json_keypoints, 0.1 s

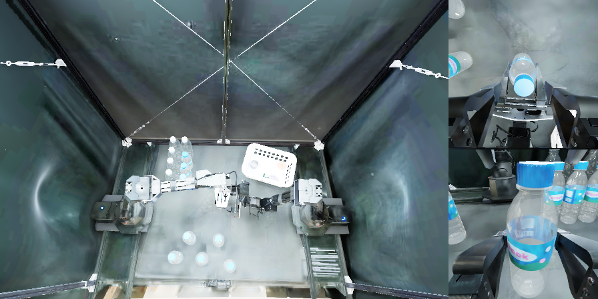R 53 15 111, 11 99 -3, 99 -11 2, 51. L 54 11 200, 0 1 -100, 100 -4 0, 57. Camera -230 13 1252, 45 -1 -90, 1 -100 2
{"right": {"points": [40.0, -103.8, 114.8, 17.7, 19.3, 110.7, 88.4, 11.6, 111.8]}, "left": {"points": [54.6, 10.2, 319.9, 92.6, 9.6, 199.7, 15.6, 12.5, 200.1]}}

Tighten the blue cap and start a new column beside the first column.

{"right": {"points": [40.8, -101.9, 118.9, 29.6, 20.0, 116.8, 77.9, 14.8, 117.4]}, "left": {"points": [54.2, 9.0, 314.2, 92.5, 7.9, 194.0, 15.0, 10.6, 194.3]}}
